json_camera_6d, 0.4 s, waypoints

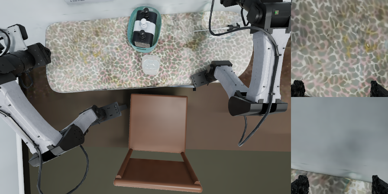R 288 -389 535, -16 -77 62, 98 -21 -1, 54. L -375 -155 557, -7 -45 89, 96 -28 -7, 56. Camera 849, -6 0 -100
{"right": {"position": [0.288, -0.389, 0.535], "rotation": [-0.138, -0.605, -0.784, 0.978, -0.209, -0.011], "gripper": 0.054}, "left": {"position": [-0.375, -0.155, 0.557], "rotation": [-0.279, -0.849, -0.448, 0.958, -0.278, -0.070], "gripper": 0.056}}

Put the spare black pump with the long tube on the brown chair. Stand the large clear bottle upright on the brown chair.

{"right": {"position": [0.335, -0.371, 0.587], "rotation": [0.293, -0.666, -0.686, 0.949, 0.289, 0.125], "gripper": 0.053}, "left": {"position": [-0.257, -0.149, 0.559], "rotation": [-0.005, -0.903, -0.429, 0.997, 0.028, -0.070], "gripper": 0.055}}
